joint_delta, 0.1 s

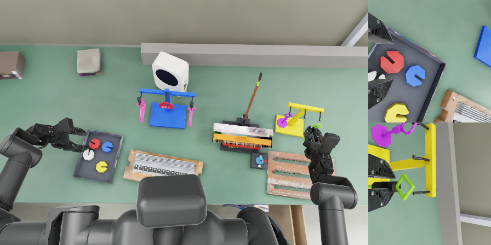R joints 39 -46 -35 -111 -59 24 -6, 435 -581 163, 86 -18 -48, -20 -98 0, 17. L joints -7 70 -20 -87 18 7 -63, 404 397 71, 18 -53 -83, -95 -31 0, 60. Camera 0 -30 1278, 38 -1 -92, 1 -100 1

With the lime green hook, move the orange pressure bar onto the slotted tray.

R555530459390479537453483 L500500500500500500500501
